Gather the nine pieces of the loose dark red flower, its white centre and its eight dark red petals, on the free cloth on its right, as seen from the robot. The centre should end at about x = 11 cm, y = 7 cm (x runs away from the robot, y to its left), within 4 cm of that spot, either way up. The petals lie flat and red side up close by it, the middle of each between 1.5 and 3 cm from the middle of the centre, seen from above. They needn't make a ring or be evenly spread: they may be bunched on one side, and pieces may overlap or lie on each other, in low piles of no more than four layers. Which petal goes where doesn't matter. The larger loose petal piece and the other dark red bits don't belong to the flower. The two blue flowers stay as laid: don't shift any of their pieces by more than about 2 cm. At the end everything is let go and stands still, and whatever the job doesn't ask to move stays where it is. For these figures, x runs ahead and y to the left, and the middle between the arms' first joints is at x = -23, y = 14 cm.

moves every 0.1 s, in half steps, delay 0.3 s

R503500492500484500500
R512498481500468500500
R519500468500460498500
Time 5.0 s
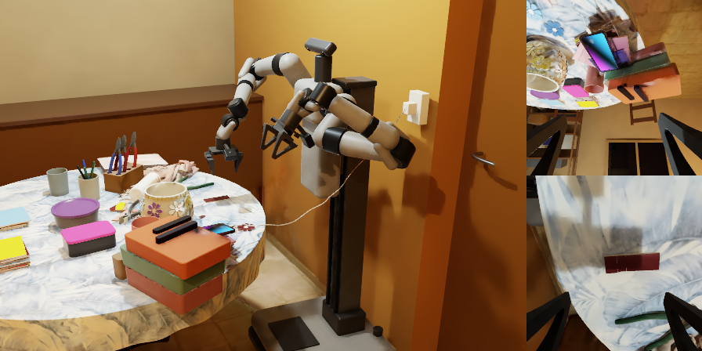C520 R463676737501600501406501466089e493589806 L504624635444580480536501407089e600621630

R520502458500460498500
R524504450500460498500e477490468
R529506443500460498500e473492462
R526504431498460500500
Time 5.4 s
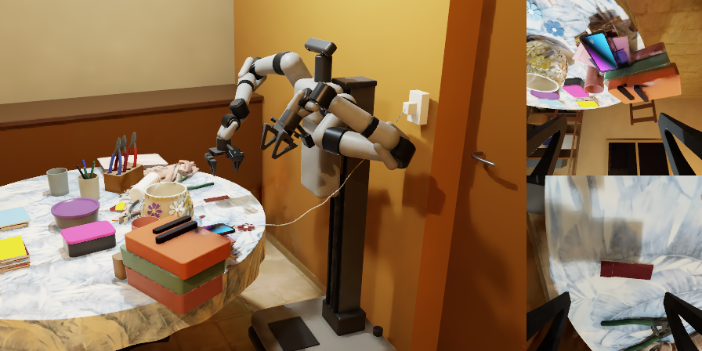C520 R464676732499600501415500447089e493588804 L504624635444580480536501407089e600621630

R526506425498458500500
R526510458502474498500
R527512460502476498500
R525514448500470498500
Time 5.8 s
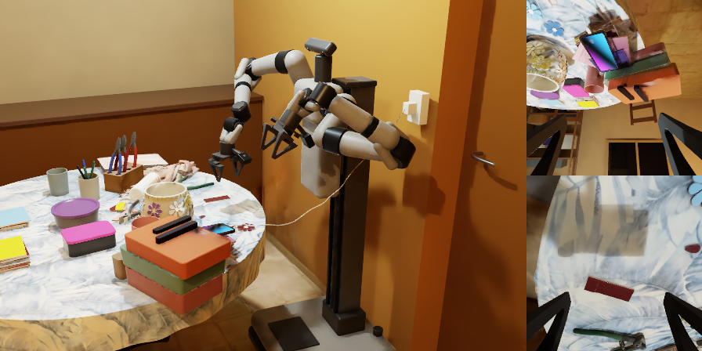C520 R468677720499600500432499426089e488588798 L504624635444580480536501407089e600621630

R528514449500474496500e476506458
R532516451502474496500e476508454
R527518443500470500500
R525516448500472500500
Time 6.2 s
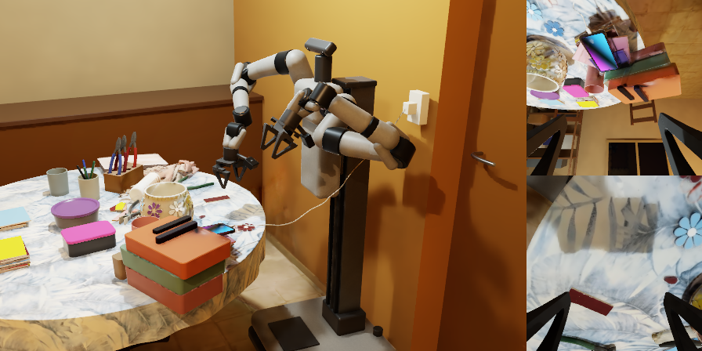C520 R472679711499600500447499415089e483591791 L504624635444580480536501407089e600621630

R532520451502472496500
R532526449502468498500
R530522455500474498500
R536524455502472496500
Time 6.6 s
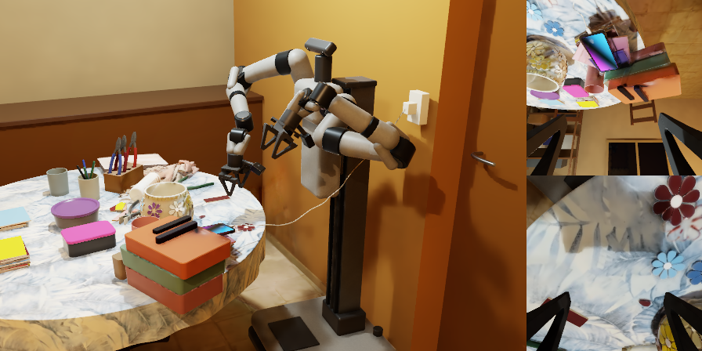C520 R475682700498600500463499407089e478594782 L504624635444580480536501407089e600621630

R534530449502466496500
R529522461502474496500
R531518463502474496500
R523520464502472498500
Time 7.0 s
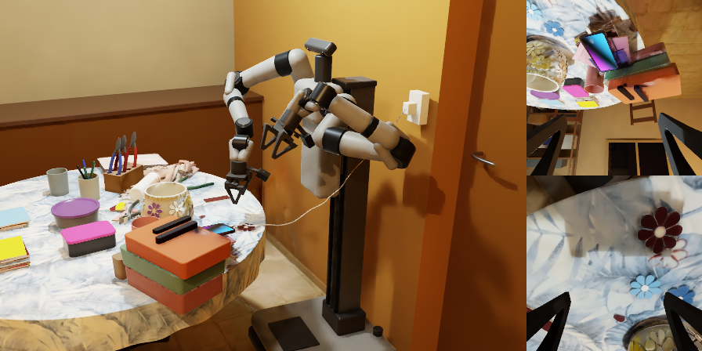C520 R479686690497600499481499402089e475598773 L504624635444580480536501407089e600621630

R523520466500476498500
R524516472500476498500
R518516476502476498500
R516514480502476498500
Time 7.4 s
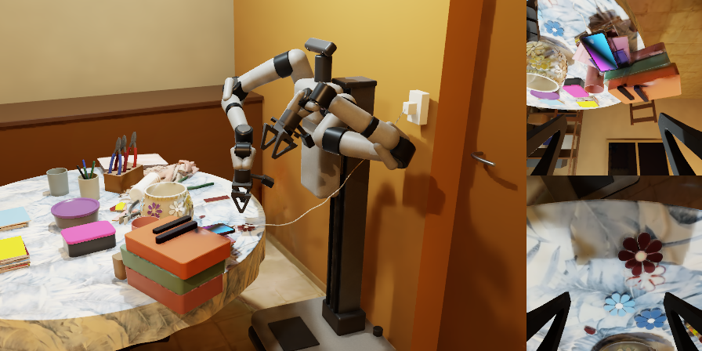C520 R483689682498600499499499400089e474602765 L504624635444580480536501407089e600621630

R517508486502482498500
R513506487500480498500
R511508489500478498500
R509506489500478498500
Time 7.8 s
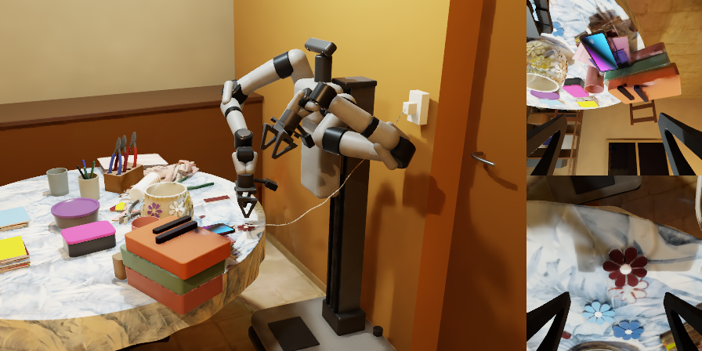C520 R485692677498600499515500401089e473603760 L504624635444580480536501407089e600621630

R507504491500484498500
R505506493500492498500
R504510498
R506512499
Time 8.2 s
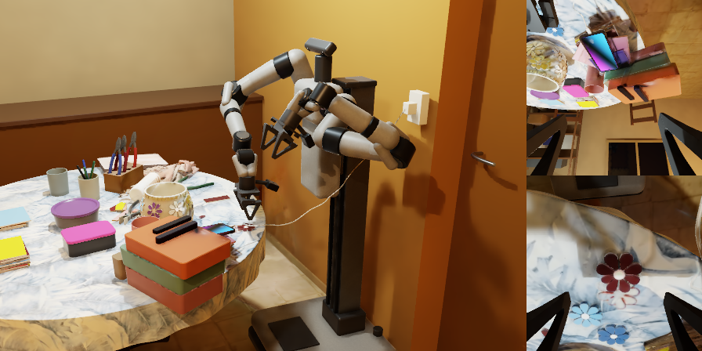C520 R486693676499600500528500404089e473604758 L504624635444580480536501407089e600621630

R508510501
R508506501
R508504501
R508504503
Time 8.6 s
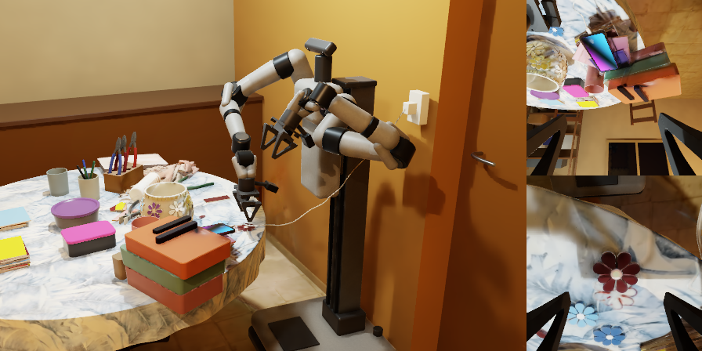C520 R486694675498600499530500405089e473605757 L504624635444580480536501407089e600621630

R508504503
R506504501
R504502502
hold
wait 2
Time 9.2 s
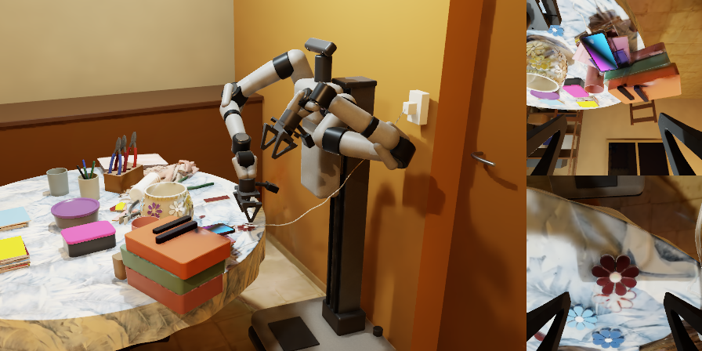C520 R487694675499600499530500405089e473605757 L504624635444580480536501407089e600621630

R510512505500500500460
R519522508500500500460
R523526510500500500470
R520518504500502500491
R514512501
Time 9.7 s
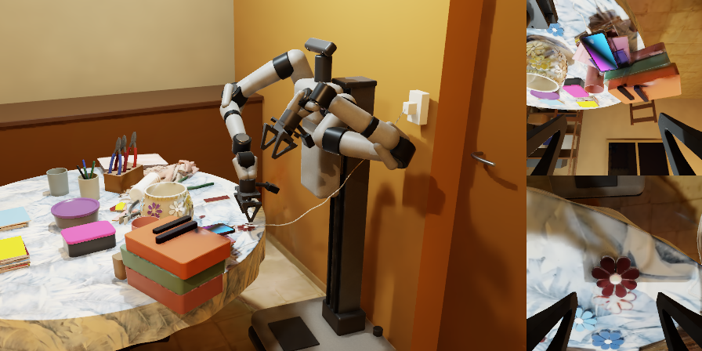C520 R487696675499600499531500405065e473606757 L504624635444580480536501407089e600621630

R512510501
R510510501
R510508501
R508506499
